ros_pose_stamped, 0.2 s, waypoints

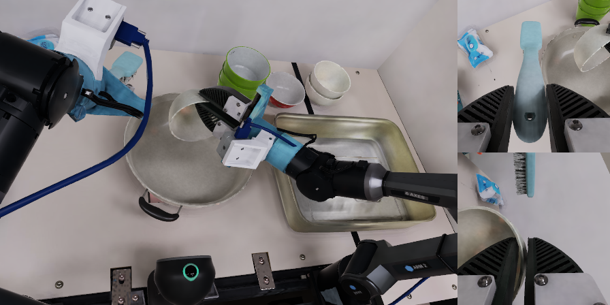R 313 -10 216, 74 66 -14, 33 -17 93, 9. L 261 172 294, 62 -27 -74, -42 -91 -2, 30. Camera -107 193 734, 48 -35 -80, -18 -94 30
right_pose: {position: {x: 0.3134, y: -0.0095, z: 0.2160}, orientation: {x: 0.427, y: 0.624, z: 0.635, w: 0.159}}
right_gripper: {position: 0.0086}
left_pose: {position: {x: 0.2610, y: 0.1720, z: 0.2940}, orientation: {x: 0.909, y: -0.207, z: 0.355, w: 0.068}}
left_gripper: {position: 0.0305}

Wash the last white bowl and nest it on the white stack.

right_pose: {position: {x: 0.3049, y: -0.0129, z: 0.2230}, orientation: {x: 0.399, y: 0.617, z: 0.655, w: 0.178}}
right_gripper: {position: 0.0000}
left_pose: {position: {x: 0.2728, y: 0.1759, z: 0.3006}, orientation: {x: 0.911, y: -0.177, z: 0.366, w: 0.071}}
left_gripper: {position: 0.0000}
